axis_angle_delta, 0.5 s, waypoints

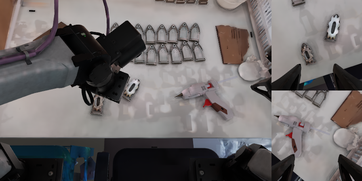R 224 -353 148, 38 31 -87, 62 -78 -1, 69. L 208 53 120, 19 -7 -98, -37 -93 -1, 49. Camera -14 9 663, 37 -5 -93, 0 -100 5

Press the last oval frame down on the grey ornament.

right position: 0.0 0.0 0.0; rotation: 0.51 0.83 0.23 0.1; gripper: 6.9
left position: 0.5 0.0 1.0; rotation: -0.51 -0.64 0.57 3.1; gripper: 5.0
